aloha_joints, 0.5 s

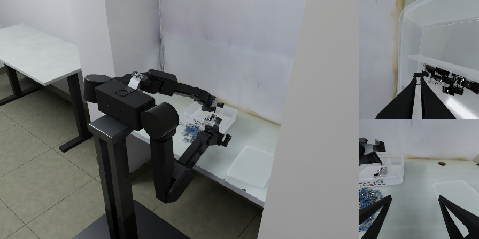R joints 1 5 -2 -113 -5 0 43, 443 -231 120, 93 0 -36, 0 -100 1, 99. L joints 74 2 -104 35 42 -13 -37, 679 -13 73, 64 -7 -77, -76 -19 -62, 10. Camera -818 -1002 1214, 63 53 -56, 65 -76 0
[1.293, 0.035, -1.819, 0.617, 0.731, -0.225, -0.645, 0.10, 0.026, 0.092, -0.033, -1.979, -0.088, -0.004, 0.751, 0.99]

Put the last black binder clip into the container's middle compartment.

[1.264, 0.085, -1.836, 0.519, 0.718, -0.248, -0.597, 0.00, 0.026, 0.092, -0.033, -1.979, -0.088, -0.004, 0.751, 0.99]
